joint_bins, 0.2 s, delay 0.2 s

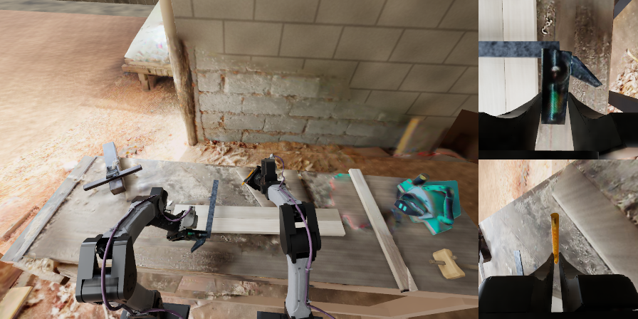R joints 11 126 89 -1 -16 44, 547 -50 79, 69 41 -60, -13 -74 -66, 7. L joints 8 91 57 -60 47 98, 263 164 87, 4 -72 -69, -100 -4 -2, 37. Camera -48 -34 894, 67 3 -75, 7 -100 3

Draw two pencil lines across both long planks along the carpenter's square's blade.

136 122 107 166 120 104 0 128 128 128 128 128 128 0
